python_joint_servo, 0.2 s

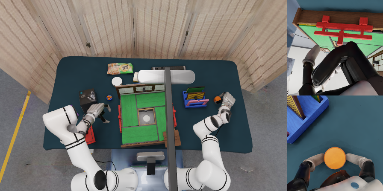R joints 67 -106 -86 -43 16 21 69, 499 -515 26, 26 26 -93, 71 -70 0, 42, tips 13 91 126, 4 128 152, -8 77 94, -25 82 77, -43 75 77. L joints -81 -60 46 -119 48 69 -25, 353 235 162, -15 -76 -64, 98 -6 -17, 65, tips 25 84 131, 44 139 145, 34 76 79, 51 74 70, 61 80 51. Camera 15 45 1238, 40 -2 -92, -3 -100 1
right.servo_j([1.172, -1.851, -1.505, -0.753, 0.271, 0.371, 1.208])
right.gripper.move(0.042)
right.move_thumb(0.013, 0.091, 0.126)
right.move_index(0.004, 0.128, 0.152)
right.move_middle(-0.008, 0.077, 0.094)
right.move_ring(-0.025, 0.082, 0.077)
right.move_little(-0.043, 0.075, 0.077)
left.servo_j([-1.413, -1.046, 0.807, -2.069, 0.846, 1.199, -0.440])
left.gripper.move(0.065)
left.move_thumb(0.025, 0.084, 0.131)
left.move_index(0.044, 0.139, 0.145)
left.move_middle(0.034, 0.076, 0.079)
left.move_ring(0.051, 0.074, 0.070)
left.move_little(0.061, 0.080, 0.051)

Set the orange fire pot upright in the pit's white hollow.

right.gripper.move(0.000)
left.gripper.move(0.064)
